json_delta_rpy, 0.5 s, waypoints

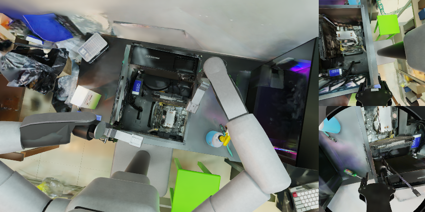R 522 -225 200, 7 1 -100, 26 96 3, 49. L 243 83 197, -10 -16 -98, -99 14 8, 44. Camera 338 -84 1028, 6 1 -100, 16 -99 0

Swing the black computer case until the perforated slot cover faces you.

{"right": {"position": {"x": -0.8, "y": -10.1, "z": -27.8}, "rotation": {"roll": -0.3, "pitch": 0.4, "yaw": -0.3}, "grip": 0.69}, "left": {"position": {"x": 0.2, "y": 7.8, "z": -25.5}, "rotation": {"roll": 0.0, "pitch": 0.7, "yaw": 0.2}, "grip": 0.42}}
